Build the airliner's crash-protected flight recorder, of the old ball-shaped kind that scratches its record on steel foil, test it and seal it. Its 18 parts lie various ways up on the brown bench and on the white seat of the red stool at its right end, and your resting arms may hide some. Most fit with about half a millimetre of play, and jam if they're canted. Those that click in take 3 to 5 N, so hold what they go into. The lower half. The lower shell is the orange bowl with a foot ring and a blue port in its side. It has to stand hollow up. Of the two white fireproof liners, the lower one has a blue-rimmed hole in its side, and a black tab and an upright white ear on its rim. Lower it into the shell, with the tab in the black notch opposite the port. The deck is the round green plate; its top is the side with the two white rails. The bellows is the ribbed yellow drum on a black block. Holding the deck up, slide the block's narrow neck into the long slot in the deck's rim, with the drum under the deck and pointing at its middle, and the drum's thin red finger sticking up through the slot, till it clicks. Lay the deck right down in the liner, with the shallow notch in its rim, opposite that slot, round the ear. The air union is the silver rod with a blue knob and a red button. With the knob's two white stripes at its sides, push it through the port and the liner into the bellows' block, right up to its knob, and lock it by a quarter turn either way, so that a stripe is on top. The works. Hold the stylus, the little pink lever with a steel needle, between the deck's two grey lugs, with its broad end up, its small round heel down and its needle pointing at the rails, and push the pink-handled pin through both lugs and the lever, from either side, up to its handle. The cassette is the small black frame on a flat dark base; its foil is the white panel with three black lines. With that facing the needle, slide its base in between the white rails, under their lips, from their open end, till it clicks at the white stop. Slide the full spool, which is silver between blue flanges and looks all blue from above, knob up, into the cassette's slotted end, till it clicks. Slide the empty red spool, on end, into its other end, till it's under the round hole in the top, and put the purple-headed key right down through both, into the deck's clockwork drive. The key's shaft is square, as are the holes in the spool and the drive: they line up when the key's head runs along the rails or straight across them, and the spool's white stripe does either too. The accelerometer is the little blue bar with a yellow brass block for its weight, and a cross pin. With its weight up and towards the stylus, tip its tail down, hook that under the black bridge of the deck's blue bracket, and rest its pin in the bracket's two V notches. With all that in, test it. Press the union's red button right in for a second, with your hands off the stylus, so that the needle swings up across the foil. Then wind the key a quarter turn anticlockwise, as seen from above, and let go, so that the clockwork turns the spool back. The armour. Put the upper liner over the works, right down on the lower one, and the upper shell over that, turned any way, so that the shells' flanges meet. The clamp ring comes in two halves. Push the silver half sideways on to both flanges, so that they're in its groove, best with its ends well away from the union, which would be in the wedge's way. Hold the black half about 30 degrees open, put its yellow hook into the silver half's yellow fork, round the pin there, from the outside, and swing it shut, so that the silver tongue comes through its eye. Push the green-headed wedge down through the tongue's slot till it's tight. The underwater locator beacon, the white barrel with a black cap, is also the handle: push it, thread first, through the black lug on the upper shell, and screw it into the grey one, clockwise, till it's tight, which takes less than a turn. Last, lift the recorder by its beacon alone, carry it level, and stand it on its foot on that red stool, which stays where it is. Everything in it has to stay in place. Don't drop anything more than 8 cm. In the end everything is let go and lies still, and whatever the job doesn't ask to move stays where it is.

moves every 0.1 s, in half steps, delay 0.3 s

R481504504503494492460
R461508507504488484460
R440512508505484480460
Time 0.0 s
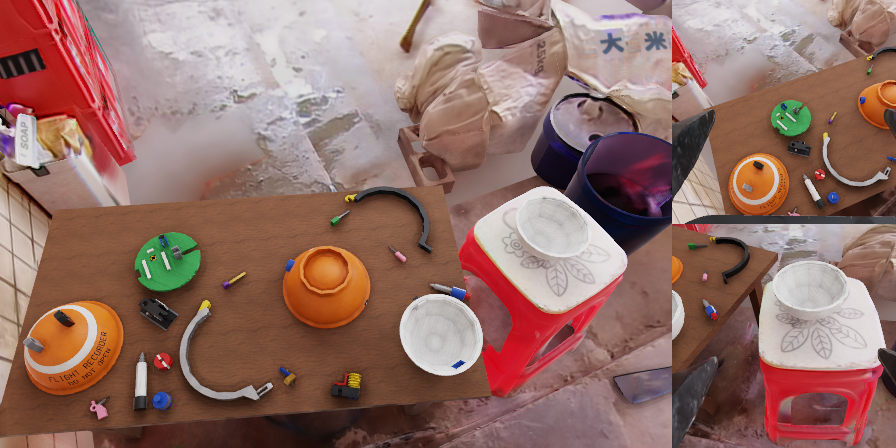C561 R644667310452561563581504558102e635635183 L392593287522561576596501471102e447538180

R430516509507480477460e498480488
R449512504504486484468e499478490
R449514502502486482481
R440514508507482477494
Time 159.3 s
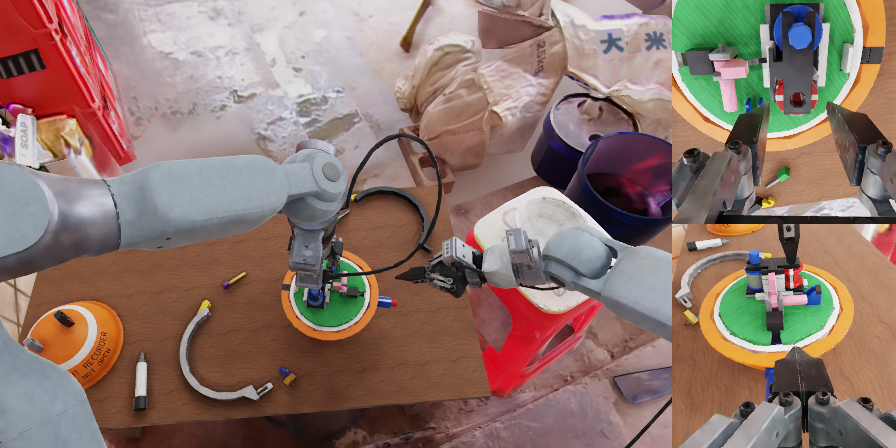C561 R527695332415552506508502600000e642614265 L488693340499600510400498504035e422578289

L488496454505466493500
L486496456507466493500
L488496456507468493500
L489498458507468493500e478480469
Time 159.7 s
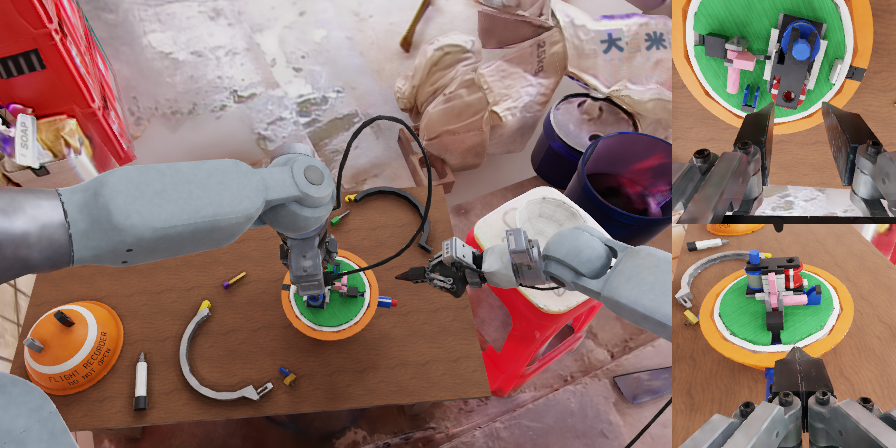C561 R527695332415552506508502600000e642614265 L485688333501599515402504479031e416573283

L491502459507468491500e482482471
L489502460507468491500
L491506461505468491500
L497510463506468489500
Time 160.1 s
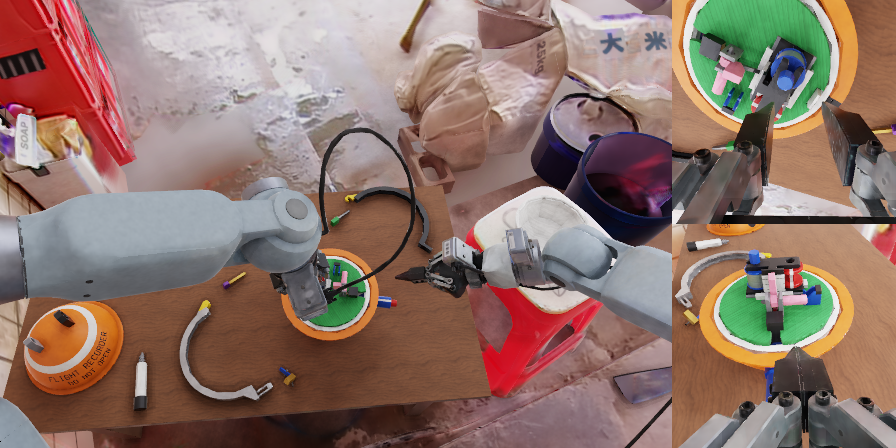C561 R527695332415552506508502600000e642614265 L482688325502598521411512455031e410571278

L498514466506468489500
L499518464506468489500
L503520464506468487500e487510494
L505524464506470485500e490510499
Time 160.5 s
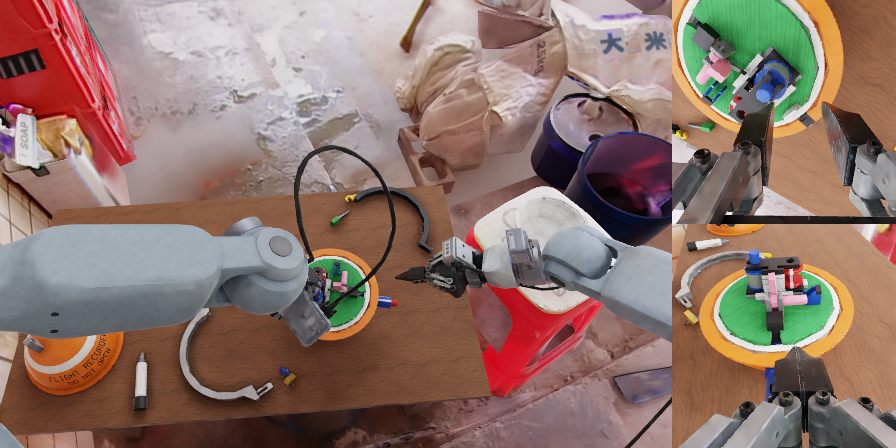C561 R527695332415552506508502600000e642614265 L481690318504596527427521435031e405572274

L500526468506470487500
L500530468506470485500
L497528473508470487500e568432507
L491528475506470487500e555458511
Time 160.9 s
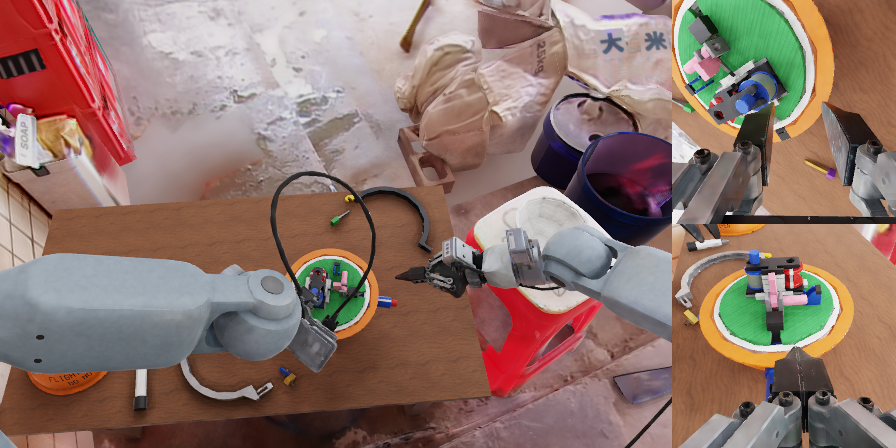C561 R527695332415552506508502600000e642614265 L482695311508594533448532421031e405573274

L493528477506472485500
L493530473506472483500
L498536467503472480500e491544525
L498536467501474480500e493546525
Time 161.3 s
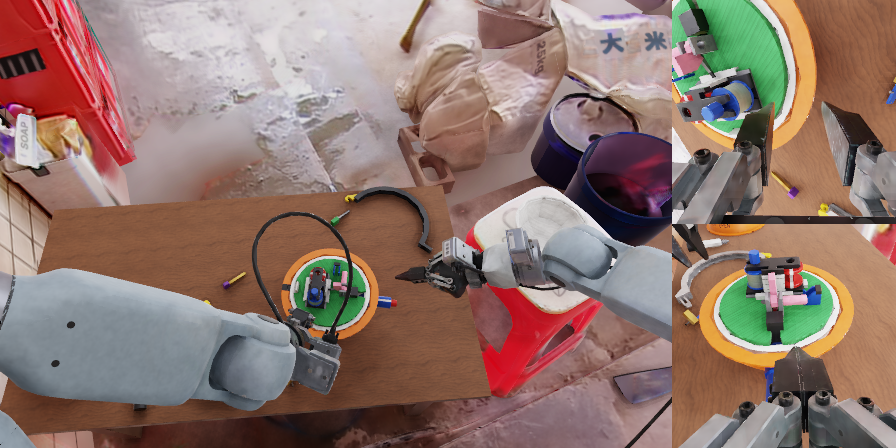C561 R527695332415552506508502600000e642614265 L483700307511590541472543414031e412568277

L495534473503474478500
L496536471503472476500
L494538467501474474500e499550526
L496538467499476474500e511540528
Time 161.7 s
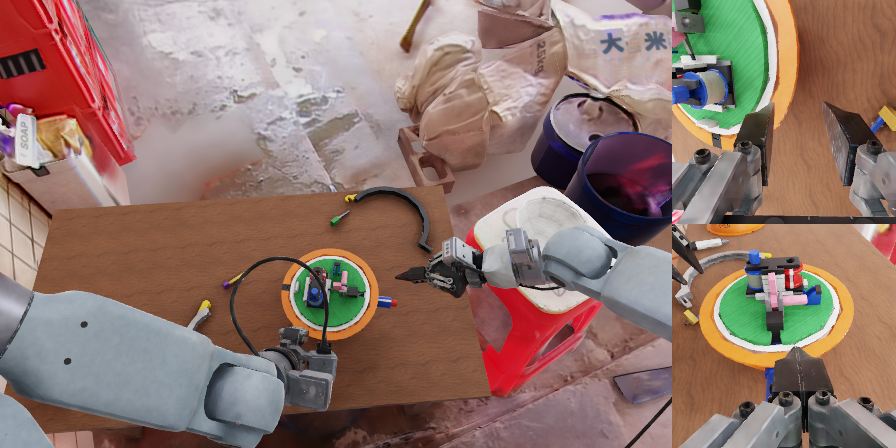C561 R527695332415552506508502600000e642614265 L483707302516586548498549413031e410578281

L483536472499476478500
L487534472501476474500
L486530470500476472500
L482530467498478471500
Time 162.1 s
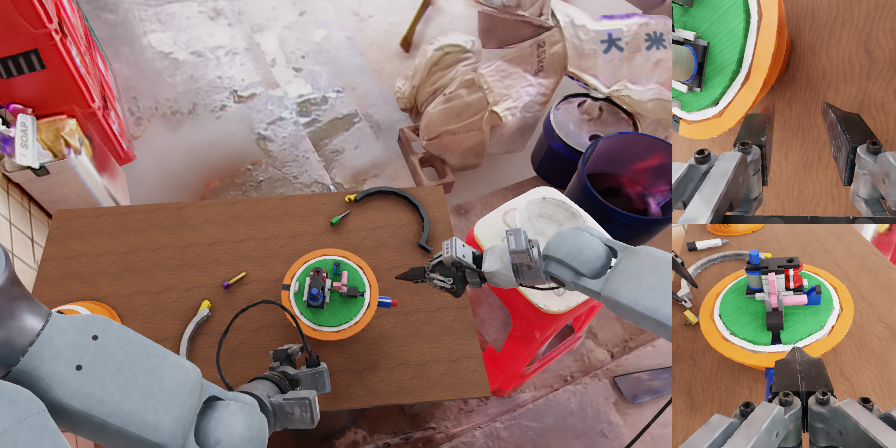C561 R527695332415552506508502600000e642614265 L484713298524581554524549416031e405590284

L477526473498478471500
L473526472497478473500e462544469
L471522474498480471500e462536463
L471520472496482469500
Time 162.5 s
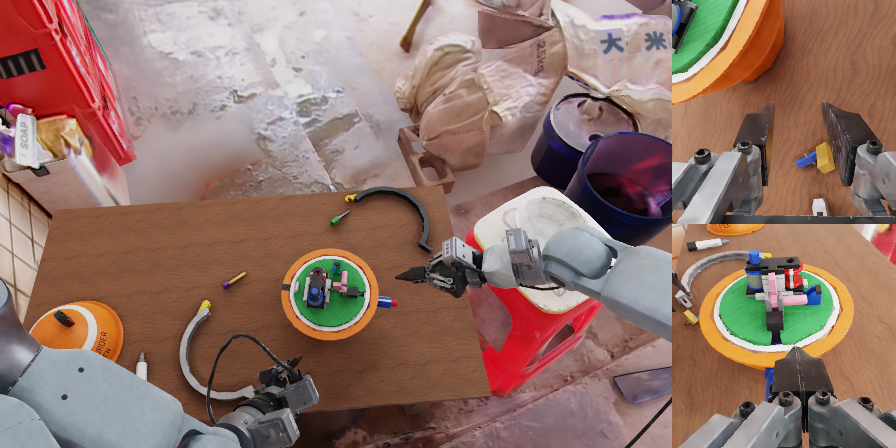C561 R527695332415552506508502600000e642614265 L483718293533574559547542422031e396603280

L465520473496482471500
L465518473496484471500
L467516474496484469500
L469516476497484473500
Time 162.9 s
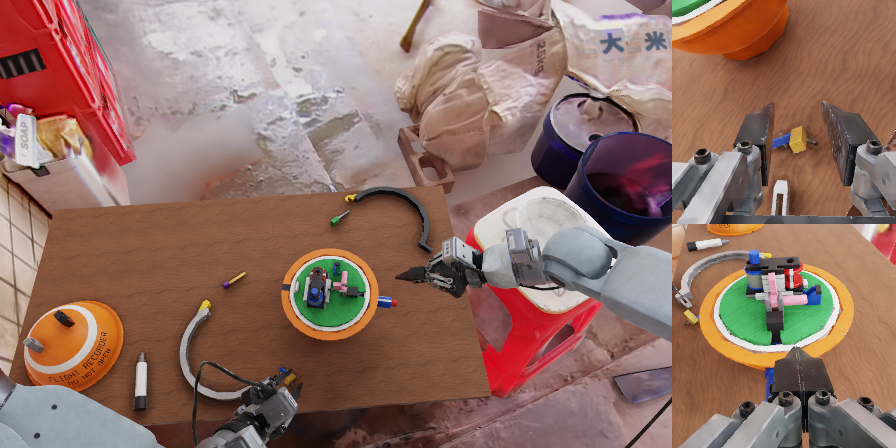C561 R527695332415552506508502600000e642614265 L480720288541565564565528430031e388611270

L476514483498490484500
L482512486498492488500
L483506488498492486500
L484508486498494486500
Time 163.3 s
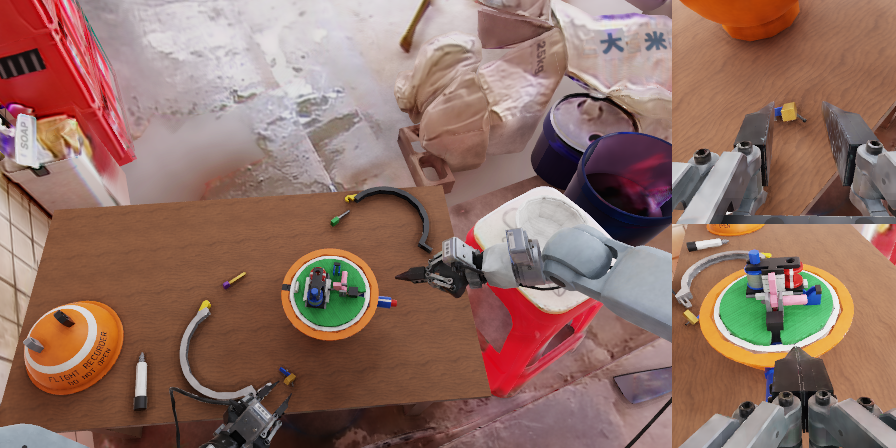C561 R527695332415552506508502600000e642614265 L476722284547557567576513436031e381615261

L485508490500494488500
L491508495499496494500
L493506495499496494500e483506461
L491502493499494490500e480508449
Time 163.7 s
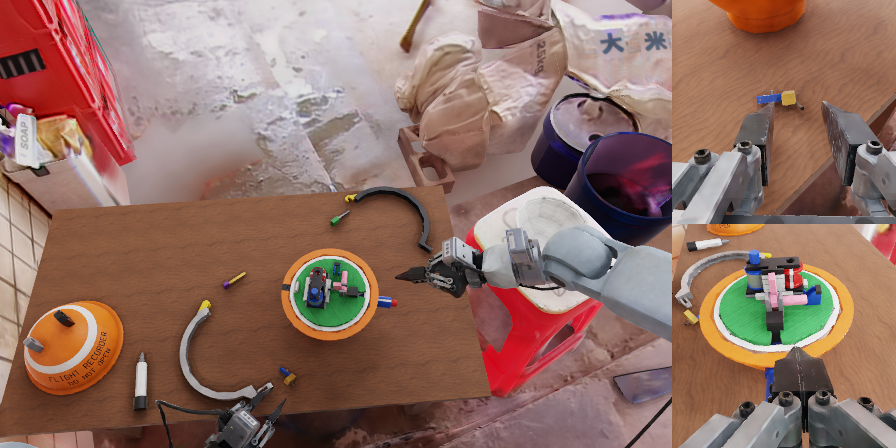C561 R527695332415552506508502600000e642614265 L474722281550553569580504440031e378617255

L485504492499492490500
L492504497499496494500
hold
Le494500483
